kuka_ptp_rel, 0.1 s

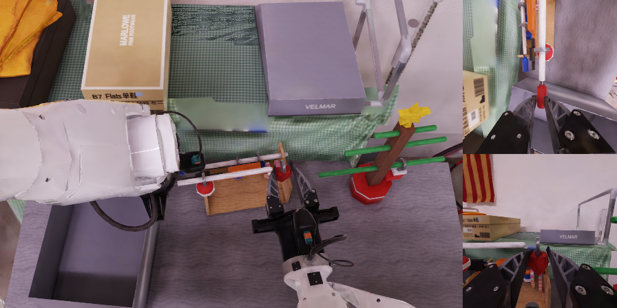R joints -76 -38 17 -122 28 -13 -61, 396 -86 36, 98 19 0, 19 -98 0, 33. L joints -59 -76 68 -123 -101 30 -11, 363 134 62, 21 3 -98, -96 -17 -21, 16. Camera 24 3 876, 44 0 -90, 1 -100 0

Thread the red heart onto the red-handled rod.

R: GRIP(0.0)
L: PTP_REL {A1 0.28, A2 -0.39, A3 -0.50, A4 0.43, A5 -0.49, A6 0.19, A7 0.05}
L: GRIP(0.0)
